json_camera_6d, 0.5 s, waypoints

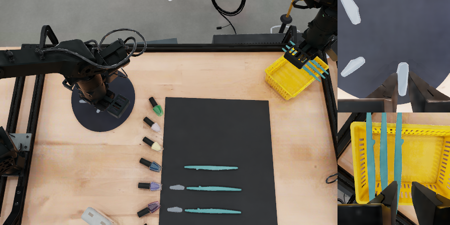R 370 -154 891, 3 39 92, -74 63 -24, 13. L -190 -22 917, 1 39 92, 85 49 -21, 8. Camera 887, -2 -37 -93
{"right": {"position": [0.370, -0.154, 0.891], "rotation": [0.677, 0.670, -0.306, -0.736, 0.632, -0.244], "gripper": 0.013}, "left": {"position": [-0.190, -0.022, 0.917], "rotation": [0.531, -0.784, 0.323, 0.848, 0.487, -0.211], "gripper": 0.008}}

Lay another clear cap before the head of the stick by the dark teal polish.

{"right": {"position": [0.377, -0.157, 0.890], "rotation": [0.645, 0.695, -0.318, -0.763, 0.603, -0.233], "gripper": 0.012}, "left": {"position": [-0.056, 0.031, 0.882], "rotation": [0.906, -0.392, 0.161, 0.424, 0.838, -0.345], "gripper": 0.001}}
